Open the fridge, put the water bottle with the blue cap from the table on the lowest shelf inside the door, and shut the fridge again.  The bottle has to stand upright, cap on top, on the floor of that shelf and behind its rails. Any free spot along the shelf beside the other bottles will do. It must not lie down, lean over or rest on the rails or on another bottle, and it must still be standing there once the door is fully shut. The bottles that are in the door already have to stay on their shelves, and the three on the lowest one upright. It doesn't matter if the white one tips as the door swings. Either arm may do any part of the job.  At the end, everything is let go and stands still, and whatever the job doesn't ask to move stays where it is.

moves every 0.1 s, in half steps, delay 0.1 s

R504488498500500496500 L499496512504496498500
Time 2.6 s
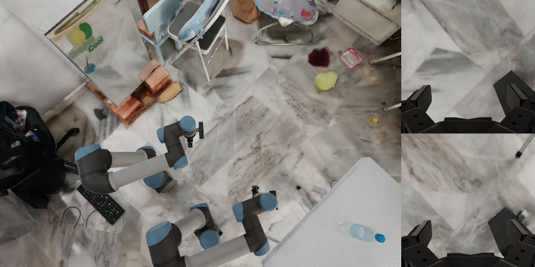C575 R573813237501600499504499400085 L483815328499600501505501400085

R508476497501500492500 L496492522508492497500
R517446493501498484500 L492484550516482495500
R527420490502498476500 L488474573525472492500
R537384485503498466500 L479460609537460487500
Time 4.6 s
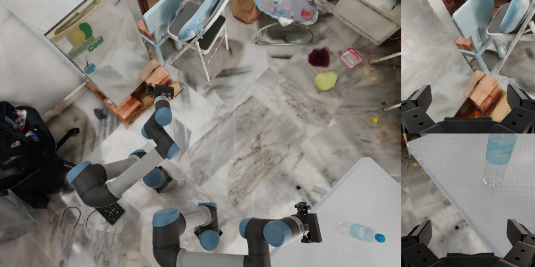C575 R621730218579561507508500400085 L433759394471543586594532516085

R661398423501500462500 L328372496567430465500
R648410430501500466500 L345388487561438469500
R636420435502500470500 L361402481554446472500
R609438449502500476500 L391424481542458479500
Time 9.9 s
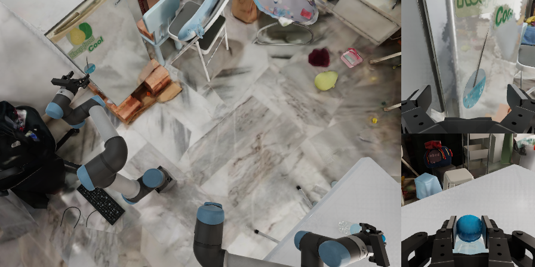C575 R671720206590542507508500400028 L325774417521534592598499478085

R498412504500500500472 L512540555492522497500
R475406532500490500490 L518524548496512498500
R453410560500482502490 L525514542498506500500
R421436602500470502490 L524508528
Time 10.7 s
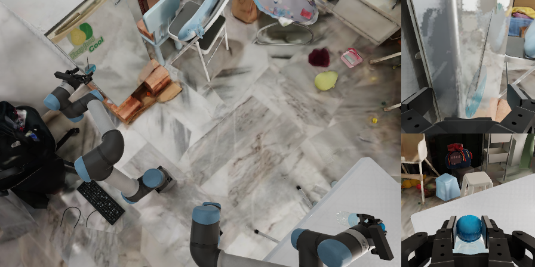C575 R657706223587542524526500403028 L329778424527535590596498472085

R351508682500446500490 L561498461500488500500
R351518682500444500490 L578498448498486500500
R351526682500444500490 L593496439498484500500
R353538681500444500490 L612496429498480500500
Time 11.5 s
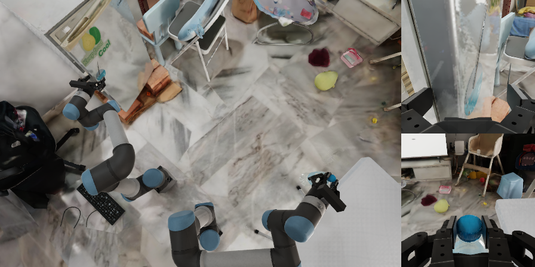C575 R620714270566542562569500427028 L354777409512536592599499488085

R364596667500444500490 L680496436500472500500
R366608662500446500490 L685496445500470500500
R368616660500446500490 L688494453500470500500
R371624656500446500490 L690494463500470500500
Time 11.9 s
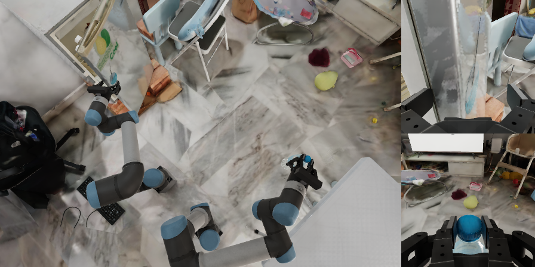C575 R606725287552542574582500442028 L373777404502537593600499499085

R373628654500446500490 L691496474502472500500
R375632654500446500490 L690496483502472500500
R377632654500446500490 L691496494502472500500
R377634654500448500490 L690496504500470500500
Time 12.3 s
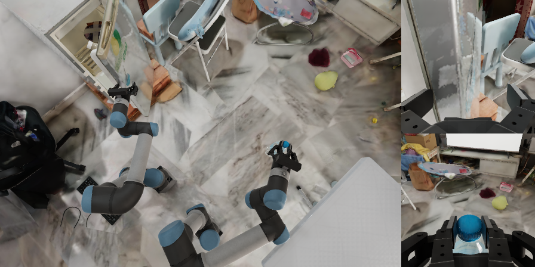C575 R589741308532542585593500464028 L399776402489537592599499512085

R377634654500448502490 L690496512500470500500
R375634654500448502490 L691496524500470500500
R375634652500446502490 L690496534500470502500
R375634652500446500490 L687494545502472502500
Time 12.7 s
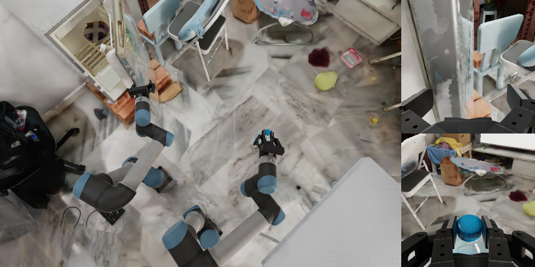C575 R575757326513542590599500485028 L421776405477537590597499525085

R375636652500446500490 L686496555502472502500
R375636652500446500490 L683496565502472502500
R373636652498446500490 L680496575502472502500
R373634652498446500490 L672496584500472502500
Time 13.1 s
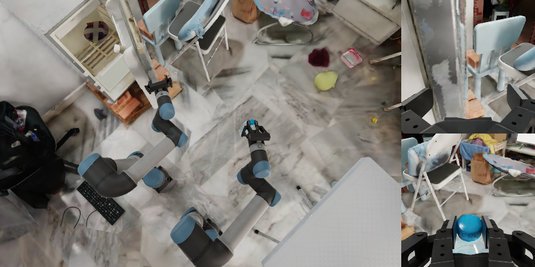C575 R560773344493542590600500508028 L443776413466537587593499536085

R373632652500446500490 L663496590500472502500
R375632652500448500490 L645498592500474502500
R375632650500448500490 L629498593500476502500
R377630648500448500490 L607500587502478500500
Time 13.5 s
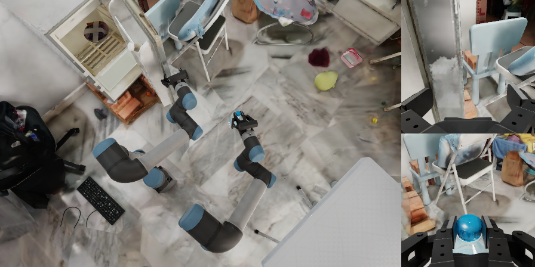C575 R545788363473543587596500529028 L461775424457537582589500547085

R378630646500448500490 L592500582502480500500
R389618633500452500490 L573500570502484500500
R400608620500458500490 L559500561500486500500
R420586596500466500490 L542500546500490502500
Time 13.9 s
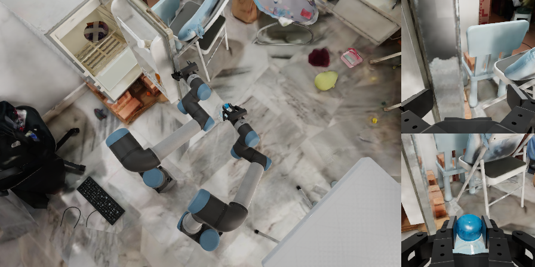C575 R533801377458543580589500546028 L470776432452537579585499552085

R438568575500474500490 L531500535500494502500
R458546551500482500490 L518500524
R473530532500488502490 L509498513
R485518517500494502490 L503498508
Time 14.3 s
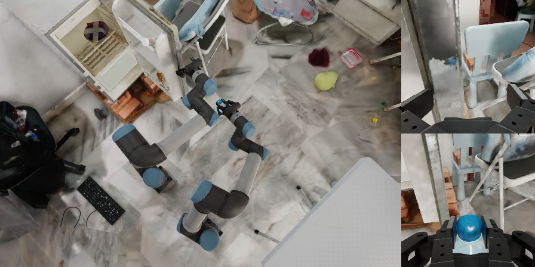C575 R526808386450542576583500555028 L474776436450537578584500554085

R491510509
R496508506
R496506504
R498504504
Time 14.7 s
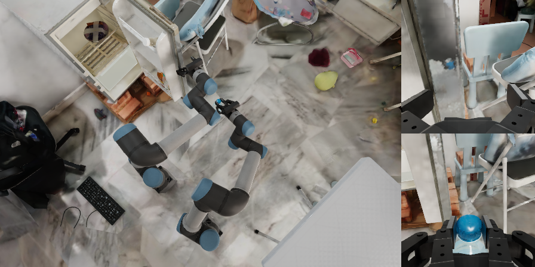C575 R526809386449542575583500556028 L474775437450537578584500554085

hold
hold
hold
hold
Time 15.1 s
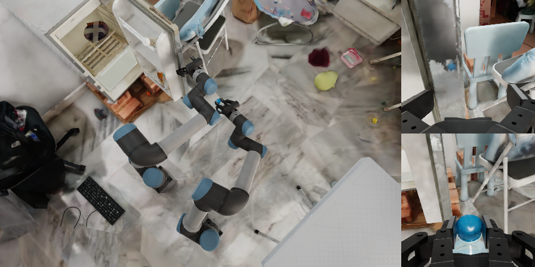C575 R525810387449542575583500556028 L474775436449537578584500555085

hold
L511500489
L522498480500502500500
L544496457500506498500
L563494439500512498500
L567508419500526498500
L564524405498538500500
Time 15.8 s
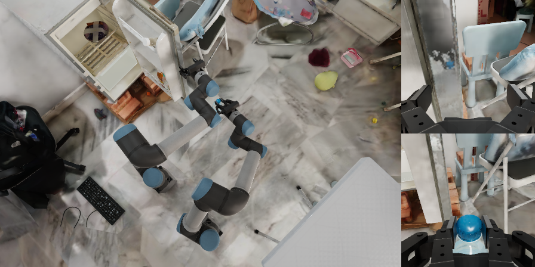C575 R525810387449542575583500556028 L479775432452537579585500552085

L547552393498556500500
L532574384496572500500
L518596373496588500500
L511610364496598500500
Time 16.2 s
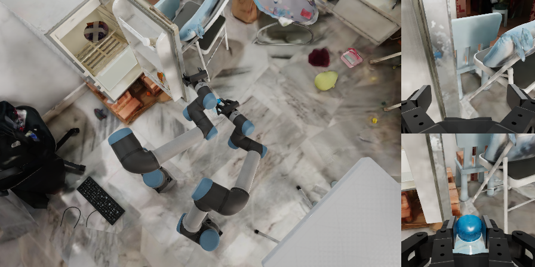C575 R525810387449542575583500556028 L485784418476539589597501526085

L508618358498606502500
L508622354498610502500
L512622352500612502500
L516624353498612500500
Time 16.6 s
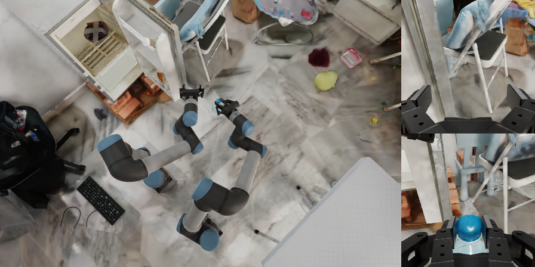C575 R525809387449542575583500556028 L486799401516541590598501482085

L524622357498610500500
L533620364498608500500
L556616378500604500500
L577614392500600500500
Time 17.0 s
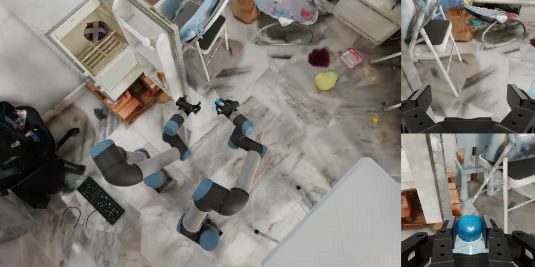C575 R525809387449542575583500556028 L490814386553543573581501441085

L597604416500586498500
L611594439500576498500
L602576458500558498500
L589558471500544500500
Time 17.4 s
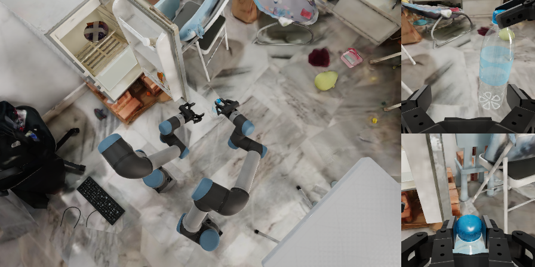C575 R525809387449542575583500556028 L503826378574542552557500418085

L562538483500528500500
L539522489500518500500
L521512494500510500500
L510504495
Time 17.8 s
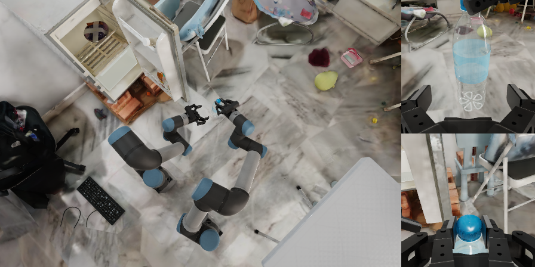C575 R525809387449542575583500556028 L508829376578543545550500413085

L506502497
L504500496
hold
hold
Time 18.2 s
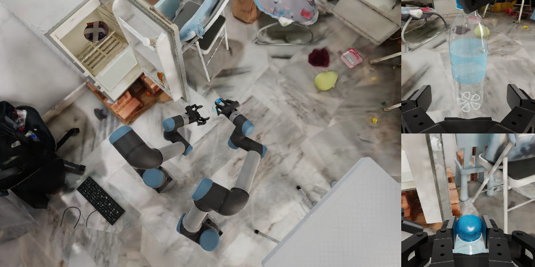C575 R525809387449542575583500556028 L509829376579543545549500413085

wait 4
L513500509
L529500518
L555502535
L578504549
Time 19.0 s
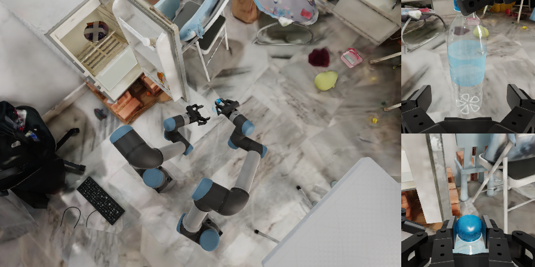C575 R525809387449542575583500556028 L511829377579542544549501413085

L588504555
L594504558
L586502553
L576502546
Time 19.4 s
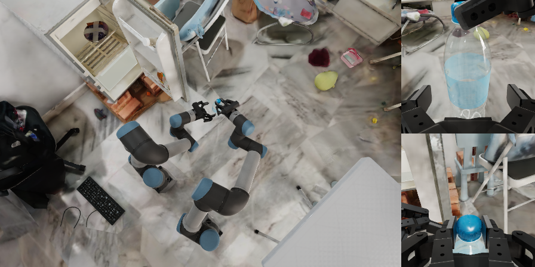C575 R525809387449542575583500556028 L522829383579542544549501413085

L556502533
L536502521
L519502514500500500460
L509502507500500500460
